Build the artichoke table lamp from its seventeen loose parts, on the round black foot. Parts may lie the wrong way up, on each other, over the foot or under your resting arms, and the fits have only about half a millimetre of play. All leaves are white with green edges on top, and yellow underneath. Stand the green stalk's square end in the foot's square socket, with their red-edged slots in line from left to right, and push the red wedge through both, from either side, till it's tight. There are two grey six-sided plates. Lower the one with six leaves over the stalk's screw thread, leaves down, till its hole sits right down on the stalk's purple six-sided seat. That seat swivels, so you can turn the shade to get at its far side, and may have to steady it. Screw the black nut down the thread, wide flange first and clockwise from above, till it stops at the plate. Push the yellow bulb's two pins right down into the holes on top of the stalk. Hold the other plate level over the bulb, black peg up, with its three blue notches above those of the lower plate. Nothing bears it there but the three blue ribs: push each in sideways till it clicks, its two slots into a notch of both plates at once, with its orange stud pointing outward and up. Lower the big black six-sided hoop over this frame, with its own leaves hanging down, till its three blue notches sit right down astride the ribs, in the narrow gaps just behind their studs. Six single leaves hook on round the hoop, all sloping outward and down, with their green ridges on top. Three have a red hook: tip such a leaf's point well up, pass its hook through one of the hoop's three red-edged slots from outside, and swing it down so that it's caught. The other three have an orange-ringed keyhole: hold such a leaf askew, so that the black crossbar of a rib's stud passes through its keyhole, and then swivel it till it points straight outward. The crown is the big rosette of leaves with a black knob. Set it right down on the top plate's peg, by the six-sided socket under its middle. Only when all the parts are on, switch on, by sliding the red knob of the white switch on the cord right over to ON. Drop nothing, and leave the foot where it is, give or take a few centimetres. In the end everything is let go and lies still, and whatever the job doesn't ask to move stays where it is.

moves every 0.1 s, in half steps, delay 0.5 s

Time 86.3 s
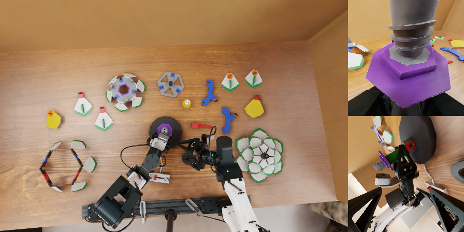C583 R512749244412543520525578442096 L496764269539528588592498460032

R534504524550478473500 L500500500500500500521
R543498536569470465500 L500498500500500500516
R547498542581462461489 L499498497500498500508
R549502542583458457489 L497496497
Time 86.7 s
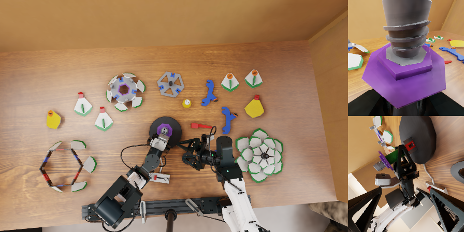C583 R513749244412543520525578442096 L496764269539527588592498460031

R551506541583450455495 L488490479
R553506542584446453500 L481484464
R548506538576446457489 L478474459
R541504533569450460489 L481462464507496498500
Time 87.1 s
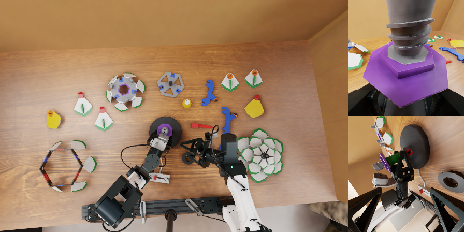C583 R518750246416550520538582458094 L496764269539528588592498460053

R545506535567444460494 L482462473508496496500
R551508537568438458500 L484466478508496496500
R549508536564440461489 L486470485506496496500
R544506532559442465489 L491470489506496496500
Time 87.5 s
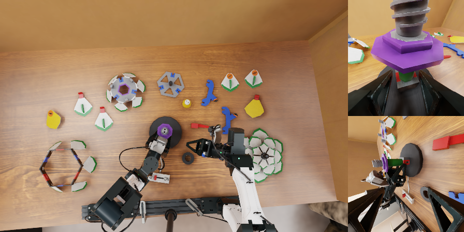C583 R526751252422559521559580496083 L494766265539531587591498460053

R546506531557438465495 L492470493508496496500
R551508535557430463500 L492474493507496498500
R555510536559422463500 L492476493505496498500
R557510537559416463500 L494474494507496498500
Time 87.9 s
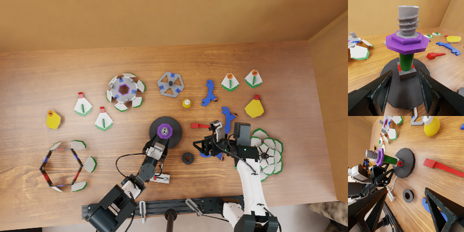C583 R535752257429567519569561539069 L491764259539531587591498459053

R558510535558414467500 L495476496507496498500
R556512534555412470500 L494480500505496498500
R533528533544428477500 L495478502505496498500
R511542529534444482500 L497476503505496498500
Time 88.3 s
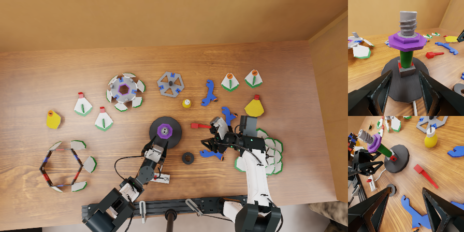C583 R541753262434573516561541568064 L490763257539530587591498459053

R493544519520464490500 L497478503507496498500
R488536515511480493500 L497478503508496496500
R480528508506488496500 L497478503507496498500
R478526503501492498500 L497482503505496498500
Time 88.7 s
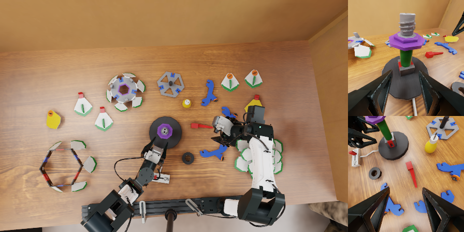C583 R550754269440580509528510595064 L490763256539530587591498459053

R480526495496494501500 L497482503505496498500
R481530489494496500500 L497482503505496498500
R482528490494498500500 L497482503505496498500
R481526489494498500500 L497482503505496498500
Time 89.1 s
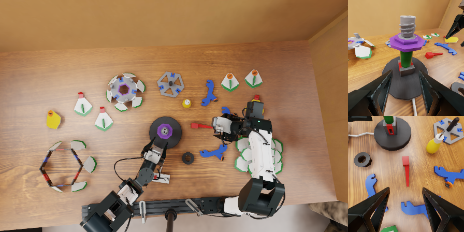C583 R550759272442581509517501599064 L490762256539530587591498459053

R483522488491498501500 L497484501
R486520487491498501500 L497490501
R488518487491500501500 L500496500
R488516487491500501500 L500496500
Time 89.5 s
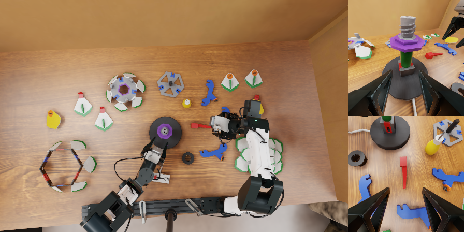C583 R549761274443582510515498599064 L490762256539530587592498460053

R488516487491500501500
R488516487491498501500
R488516487491498501500
R488516487493498502500
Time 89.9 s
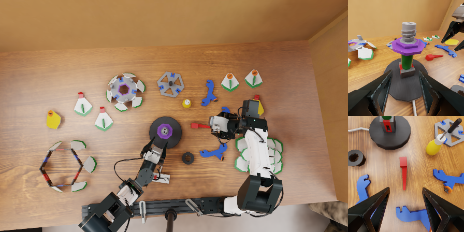C583 R548762274443582510514498599064 L490760257538528588592498461053

R489514490494498500500
R488514487494498500500
R488514487494498500500
R488514487493498502500
R488514487493498502500
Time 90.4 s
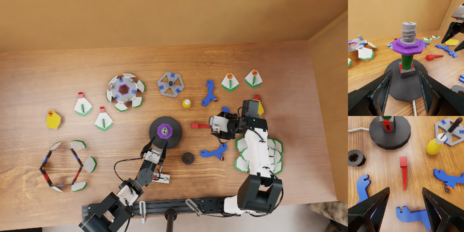C583 R548762274443582510514498599064 L490760257538528588592498461053

R488514487493498502500
R488512487493498502500
R488514487493500502500
R489512490494500500500
R489510490494500500500
R490510492
R492510493
R493510491
R493510491
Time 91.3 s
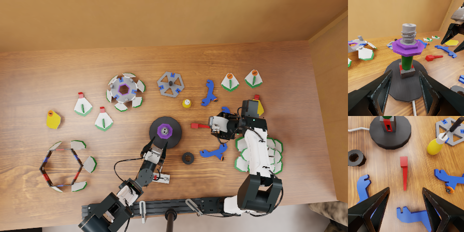C583 R548762273443582509514499599064 L490760257538528588592498461053

R493510491
R494508494
R494508494
R494508494
R496508494
R496508494
R495506496
R495506496
R495506496
R495506496
R495506496
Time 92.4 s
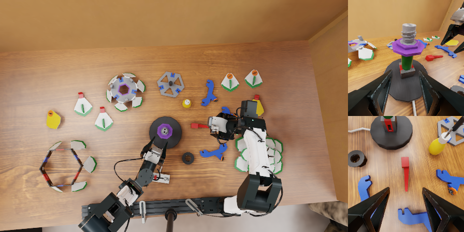C583 R547763273443582508514500599064 L490760257538528588592498461053

R497506497
R499506497
R499504497
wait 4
R484518503501500504481
